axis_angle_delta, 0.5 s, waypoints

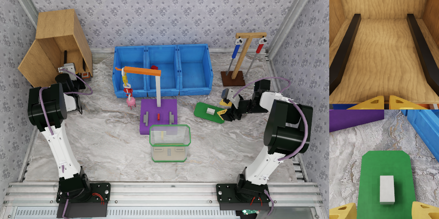R 341 -249 78, 27 76 -59, 94 -33 2, 46. L 546 433 55, 94 17 -30, 17 -98 0, 3. Camera -153 -5 943, 49 0 -87, 0 -100 0

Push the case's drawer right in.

right position: 0.4 -0.1 -0.1; rotation: 0.84 0.21 0.51 0.9; gripper: 4.5
left position: -0.3 -0.2 -2.6; rotation: -0.23 0.97 0.11 3.7; gripper: 0.2
